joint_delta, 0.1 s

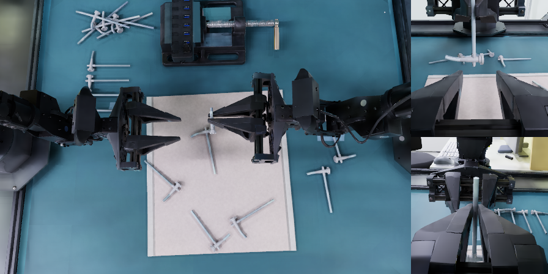R joints 0 8 49 0 -58 0, 8 2 190, 2 100 1, 100 -2 0, 3. L joints 1 10 67 1 -79 0, 2 82 143, 0 -100 2, -100 0 0, 29. Camera -159 4 784, 22 3 -97, 0 -100 -3

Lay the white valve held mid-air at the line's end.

R505497491500496503497 L500500500500500501501
